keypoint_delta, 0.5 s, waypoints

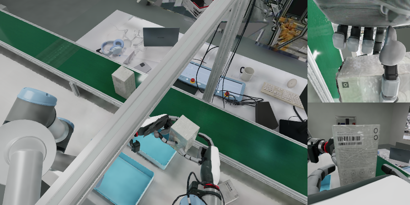R 171 888 411, -64 -2 76, 76 1 64, 100, tips -28 59 215, -29 181 214, -33 93 138, -54 91 136, -77 93 132. L 106 906 466, 85 0 -53, 53 0 85, 84, tips 5 76 206, 5 181 205, 21 107 130, 41 110 127, 63 116 119. Camera 1278, 0 82 58, 100 0 0

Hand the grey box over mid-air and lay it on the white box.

R495501533481498453461498490t500500500m500500500r500500500l500500500 L500500500476500461524500539t500500500i500500500m500500500r500500500
